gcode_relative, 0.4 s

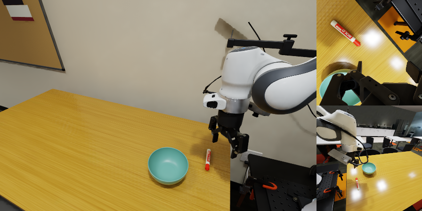R 360 -53 179, -6 10 -99, -67 73 12, 88. Camera 448 391 612, 29 -79 -53, -94 -34 0

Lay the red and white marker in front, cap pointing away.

G91 G1 X8.6 Y-37.3 Z-27.3 A-1.6 B-1.3 C15.3 S87.8
